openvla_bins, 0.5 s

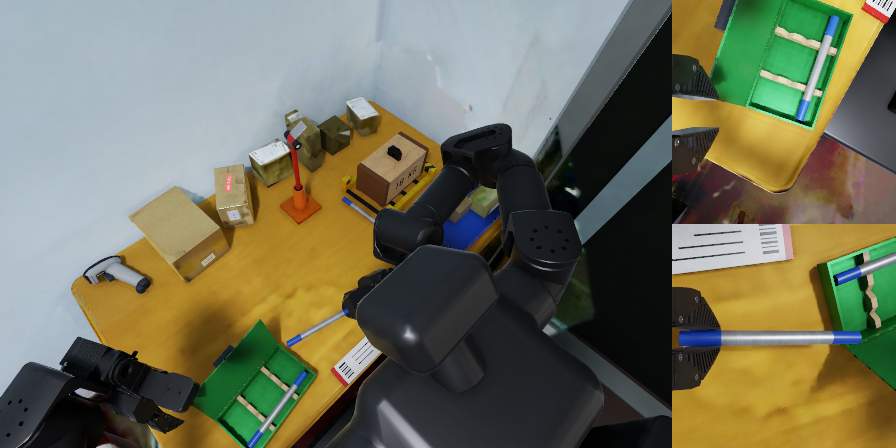R 36 219 961, -42 49 77, -49 -83 26, 16. L -304 362 724, 12 61 79, -30 78 -55, 27. Camera 1002, 0 -56 -83

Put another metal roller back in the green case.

103 149 113 132 98 89 0 110 115 121 134 151 170 63
